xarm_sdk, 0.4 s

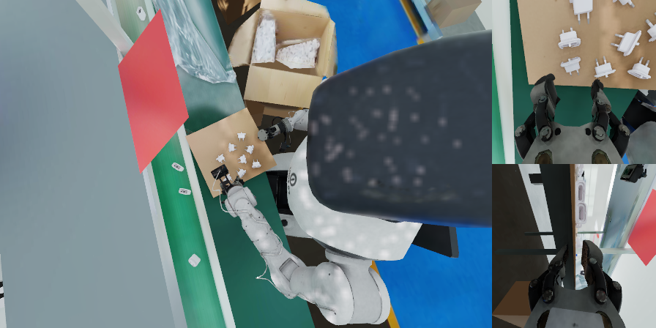R 203 -261 3, 85 53 0, 0 -1 100, 24. L 327 -5 68, 26 -34 -91, -80 -60 0, 63. Camera 246 52 1007, 2 -16 -99, -100 -9 0
right.set_servo_cartesian([203.4, -261.1, 3.1, 90.0, -0.3, 121.7])
right.set_gripper_position(173)
left.set_servo_cartesian([326.7, -4.7, 68.2, -179.7, -25.1, -53.4])
left.set_gripper_position(443)

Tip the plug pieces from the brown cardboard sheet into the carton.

right.set_servo_cartesian([206.5, -259.5, 5.4, 89.7, -0.3, 121.6])
right.set_gripper_position(1)
left.set_servo_cartesian([295.4, 46.7, 76.0, -179.8, -25.0, -53.3])
left.set_gripper_position(452)
